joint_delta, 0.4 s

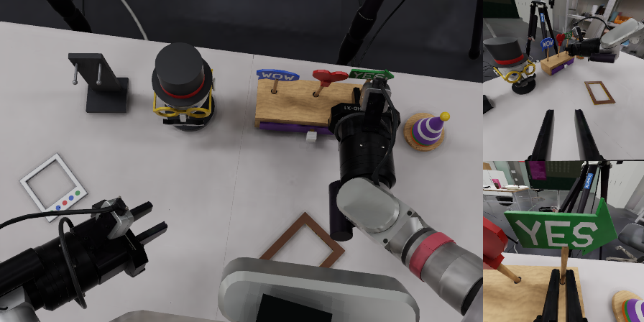R joints -42 -27 62 -56 65 43 38, 488 -165 90, 94 4 -35, 4 -100 1, 6. L joints 6 61 -44 -112 42 -17 102, 207 164 166, 61 -66 -44, -69 -71 11, 28. Camera 129 11 934, 24 3 -97, 13 -99 0

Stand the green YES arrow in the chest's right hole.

R489524512560534495551494 L500500500500500500500501
